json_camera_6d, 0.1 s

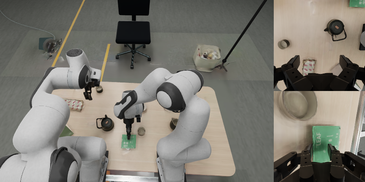R -56 313 1090, -1 95 32, 3 32 -95, 34. L -278 10 954, -1 55 84, 0 84 -55, 85. Camera 1121, 1 -55 -84
{"right": {"position": [-0.056, 0.313, 1.090], "rotation": [0.999, -0.004, 0.033, 0.033, 0.325, -0.945], "gripper": 0.034}, "left": {"position": [-0.278, 0.010, 0.954], "rotation": [1.000, 0.007, 0.012, 0.001, 0.835, -0.550], "gripper": 0.085}}

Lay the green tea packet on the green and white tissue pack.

{"right": {"position": [-0.052, 0.315, 1.084], "rotation": [1.000, -0.001, 0.006, 0.005, 0.464, -0.886], "gripper": 0.034}, "left": {"position": [-0.278, 0.010, 0.954], "rotation": [1.000, 0.007, 0.012, 0.001, 0.835, -0.550], "gripper": 0.085}}
